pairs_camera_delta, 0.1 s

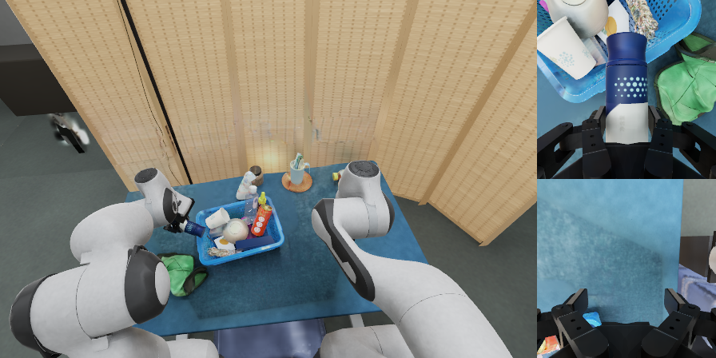R 234 183 866, 3 64 77, 7 77 -64, 85. L -345 180 1052, 7 59 81, -30 78 -54, 45. Camera 1096, -3 -66 -76

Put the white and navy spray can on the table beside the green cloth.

R: position x=+0 y=+0 z=+0 | L: position x=-63 y=+3 z=+22 rotation rx=-6.9 ry=+4.1 rz=-10.5 grip=-40
